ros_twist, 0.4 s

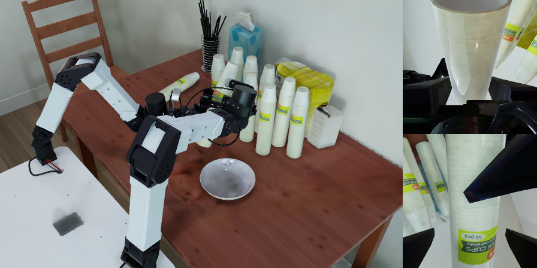R 455 -88 276, 47 84 -25, -77 54 36, 85. L 430 -85 223, 78 -61 15, 62 72 -32, 48. Camera -237 -854 988, 48 60 -64, 78 -62 0

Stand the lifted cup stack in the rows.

right_twist: {linear: {x: 0.005, y: 0.011, z: -0.002}, angular: {x: 0.01, y: 0.01, z: 0.00}}
right_gripper: {position: 0.044}
left_twist: {linear: {x: 0.000, y: 0.000, z: -0.001}, angular: {x: 0.00, y: 0.00, z: 0.00}}
left_gripper: {position: 0.028}
